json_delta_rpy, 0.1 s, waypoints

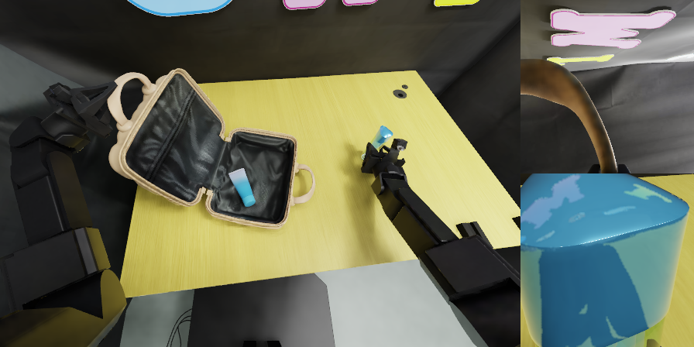R 625 -356 67, 98 -9 -18, -10 -100 0, 36. L 573 314 320, 64 -72 26, -20 16 97, 7. Base. Camera 218 26 610, 49 -2 -87, 0 -100 2

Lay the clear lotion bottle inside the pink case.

{"right": {"position": {"x": -2.3, "y": 14.6, "z": 11.4}, "rotation": {"roll": -0.2, "pitch": 0.0, "yaw": -0.4}, "grip": 0.30}, "left": {"position": {"x": -0.2, "y": 0.3, "z": 0.7}, "rotation": {"roll": -0.2, "pitch": 0.4, "yaw": 0.1}, "grip": 0.03}, "base": {"forward": 0.2, "left": -0.1, "turn_left": 0.0}}
